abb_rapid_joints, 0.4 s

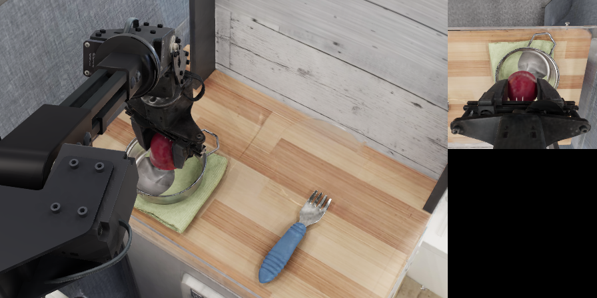R joints 24 3 27 2 56 24, 255 131 77, 0 2 -100, 1 100 2, 36. Camera -18 -132 612, 47 32 -82, 56 -83 0
MoveAbsJ [24.3,3.1,26.5,2.0,56.1,23.9], vmax, fine, tool0;
g_MoveTo 35.8;

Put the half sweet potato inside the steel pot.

MoveAbsJ [26.1,10.3,28.9,1.7,47.2,25.8], vmax, fine, tool0;
g_MoveTo 28.5;
